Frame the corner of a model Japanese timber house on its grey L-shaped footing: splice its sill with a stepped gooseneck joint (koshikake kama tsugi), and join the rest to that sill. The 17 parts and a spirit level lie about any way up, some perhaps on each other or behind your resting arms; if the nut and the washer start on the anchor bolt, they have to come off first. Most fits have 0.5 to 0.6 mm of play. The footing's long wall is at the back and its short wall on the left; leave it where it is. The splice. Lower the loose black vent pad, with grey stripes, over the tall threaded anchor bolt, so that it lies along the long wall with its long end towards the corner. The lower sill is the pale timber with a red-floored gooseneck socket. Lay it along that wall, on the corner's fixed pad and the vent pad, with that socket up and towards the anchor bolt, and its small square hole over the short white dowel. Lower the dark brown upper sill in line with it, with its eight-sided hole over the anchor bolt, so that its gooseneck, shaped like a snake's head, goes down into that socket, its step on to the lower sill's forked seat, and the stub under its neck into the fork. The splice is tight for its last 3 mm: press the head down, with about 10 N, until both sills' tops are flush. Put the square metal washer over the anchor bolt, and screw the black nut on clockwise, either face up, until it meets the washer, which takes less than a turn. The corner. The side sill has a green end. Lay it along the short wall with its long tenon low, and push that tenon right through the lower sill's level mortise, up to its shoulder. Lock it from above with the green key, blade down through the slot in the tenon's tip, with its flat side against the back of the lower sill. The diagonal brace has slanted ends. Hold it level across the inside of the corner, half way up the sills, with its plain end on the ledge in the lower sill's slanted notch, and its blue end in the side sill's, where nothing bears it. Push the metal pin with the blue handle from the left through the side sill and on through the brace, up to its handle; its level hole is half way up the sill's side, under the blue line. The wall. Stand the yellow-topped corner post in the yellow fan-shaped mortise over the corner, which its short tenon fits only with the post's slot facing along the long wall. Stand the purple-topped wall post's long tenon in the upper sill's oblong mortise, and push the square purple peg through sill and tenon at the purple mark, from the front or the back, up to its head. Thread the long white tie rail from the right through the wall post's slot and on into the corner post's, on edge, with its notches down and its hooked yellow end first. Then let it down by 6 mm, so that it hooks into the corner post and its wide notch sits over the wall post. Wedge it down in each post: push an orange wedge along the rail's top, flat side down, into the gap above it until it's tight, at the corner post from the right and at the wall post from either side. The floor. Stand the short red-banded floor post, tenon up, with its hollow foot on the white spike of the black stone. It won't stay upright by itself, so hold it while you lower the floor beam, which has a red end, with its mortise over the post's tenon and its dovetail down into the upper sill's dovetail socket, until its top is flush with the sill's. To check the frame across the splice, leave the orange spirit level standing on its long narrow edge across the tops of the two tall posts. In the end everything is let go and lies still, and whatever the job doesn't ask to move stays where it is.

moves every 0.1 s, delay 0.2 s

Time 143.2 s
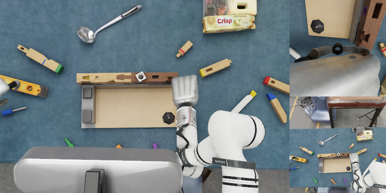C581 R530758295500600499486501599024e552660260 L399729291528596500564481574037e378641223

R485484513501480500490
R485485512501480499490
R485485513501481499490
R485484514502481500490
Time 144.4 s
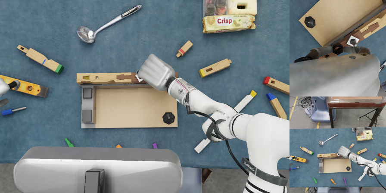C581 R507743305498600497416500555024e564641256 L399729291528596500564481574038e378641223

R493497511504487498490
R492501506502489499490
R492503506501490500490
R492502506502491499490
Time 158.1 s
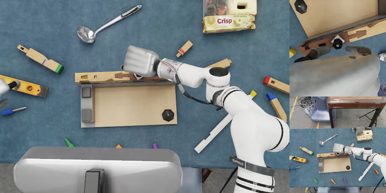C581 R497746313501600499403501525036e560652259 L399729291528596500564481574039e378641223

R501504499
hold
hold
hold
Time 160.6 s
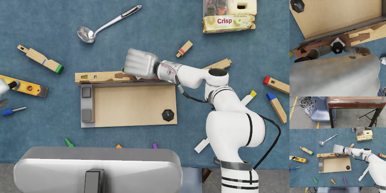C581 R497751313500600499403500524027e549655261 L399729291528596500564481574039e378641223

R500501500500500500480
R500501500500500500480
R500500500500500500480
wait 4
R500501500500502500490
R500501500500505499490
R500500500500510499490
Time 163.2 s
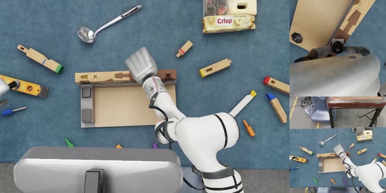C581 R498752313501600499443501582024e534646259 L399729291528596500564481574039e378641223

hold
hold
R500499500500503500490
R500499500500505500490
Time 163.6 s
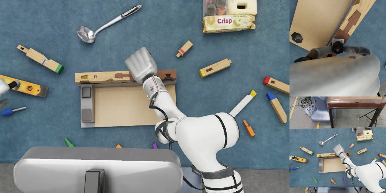C581 R498752313501600499444502583024e533646259 L399729291528596500564481574039e378641223

R500499500501509501490
R499499500501512501490
R499499500500514500490
R499499500500515500490
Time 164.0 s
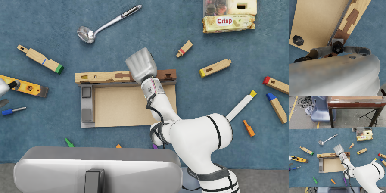C581 R498752313501600499452501588024e529647258 L399729291528596500564481574039e378641223

R499500501501515501490
R499500501501515500490
R499499501500515500490
R499498501500515501490
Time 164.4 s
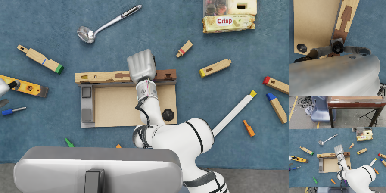C581 R498752312501600499474501597024e520648255 L399729291528596500564481574039e378641223

R499498502501515501490
R499499502501515500490
R499499502501515500490
R499498502501515501490
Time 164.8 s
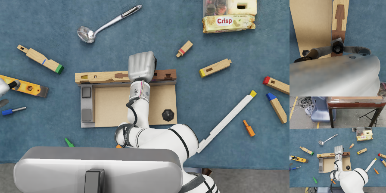C581 R498752312501600498492502600024e514650252 L399729291528596500564481574039e378641223

R499498502501515501490
R499498503501515501490
R499498503502515501490
R499498503502514501490
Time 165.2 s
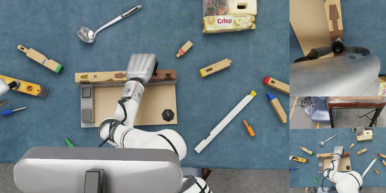C581 R498753312501600498512502599024e510654249 L399729291528596500564481574039e378641223

R499498503501511500490
R499498504501508501490
R499498504502504501490
R499498504
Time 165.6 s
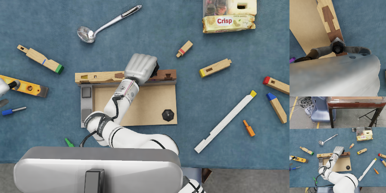C581 R498753312501600498531502595024e507660247 L399729291528596500564481574039e378641223

R499498503
R499498503
R499498504
R499498504
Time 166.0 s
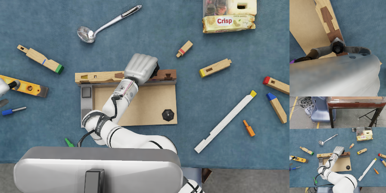C581 R498753312501600499532501595024e506661247 L399729291528596500564481574039e378641223

R499498503
R499498503
R499498503501499500514
R499498503501499500513
R499498503501500500512
R499497504
R499497504
R500497504
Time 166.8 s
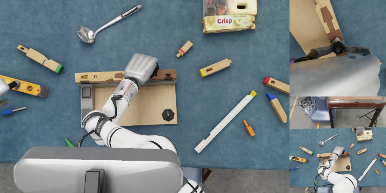C581 R497753312501600499532501595026e506661247 L399729291528596500564481574039e378641223

R500495504501500501530
R499492504501501501530
R500492503500497500517
R499494503500492501505
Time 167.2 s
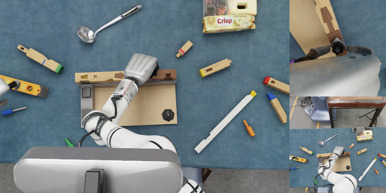C581 R497753312501600499531501595044e506661247 L399729291528596500564481574039e378641223

R500495503501486501500
R502495503501482500500
R502495502500480499500
R502496502499479499500
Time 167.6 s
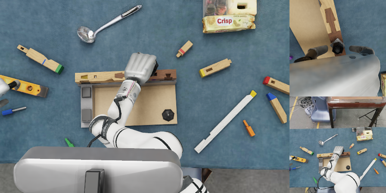C581 R497752312500600500514500599051e510654249 L399729291528596500564481574039e378641223

R502497502500479499500
R503497502500480500500
R502497502500480500500
R503497502500480499500
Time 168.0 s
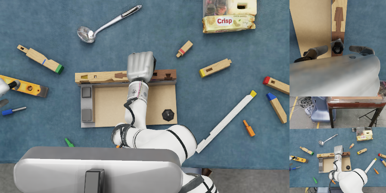C581 R497751312500600499488501599051e515649252 L399729291528596500564481574039e378641223

R503497502500480499500
R503497503500481500500
R503497503501481500500
R503497502501481500500
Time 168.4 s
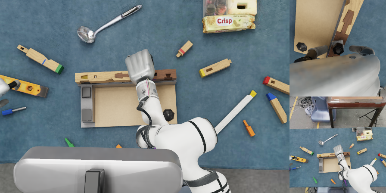C581 R496751312500600499460501592051e525646256 L399729291528596500564481574039e378641223

R503497502500480500500
R504496504500480500500
R505496506501481500500
R504496506502481500500
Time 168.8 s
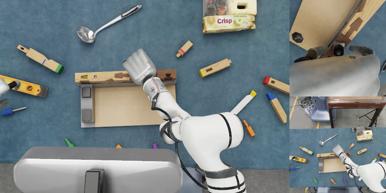C581 R496752311500600498435502576051e537646259 L399729291528596500564481574039e378641223

R503496505502481500500
R504496506502480499500
R505496507502480499500
R506496508503480498500
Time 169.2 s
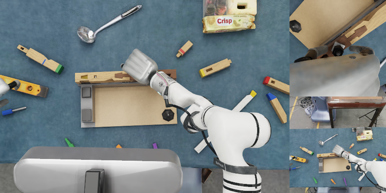C581 R496752311499600497417501555051e549648260 L399729291528596500564481574039e378641223

R505497506503480498500
R502501502502479499500
R502503502502484499484
R502504502502489499484
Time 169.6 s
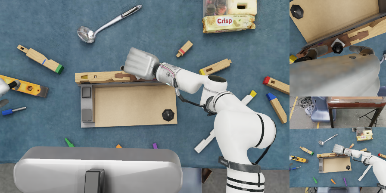C581 R497750312499600498405500531051e553652260 L399729291528596500564481574039e378641223

R500502500501495500493
hold
R501501500500500500492
R501501500500500500491
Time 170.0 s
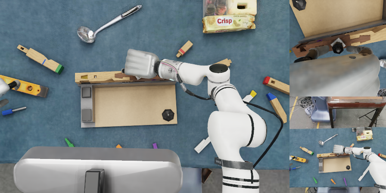C581 R497751313500600500402500518040e551658261 L399729291528596500564481574039e378641223

R500502500500500500489
R500502500500500500494
R500501500500500500476
R501501500500500499478
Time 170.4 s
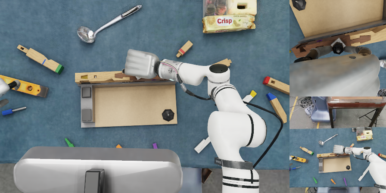C581 R497752313500600499402500518027e551658261 L399729291528596500564481574039e378641223

R501501500500500499480
R501501501500500500480
R501501501500500500480
hold
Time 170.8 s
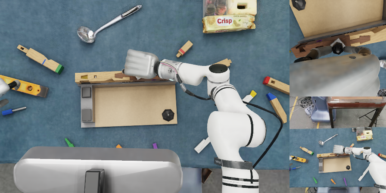C581 R497752313500600499402500518025e551658261 L399729291528596500564481574039e378641223

hold
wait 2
R501501500500503499490
R501501500500506499490
R501501500499511499490
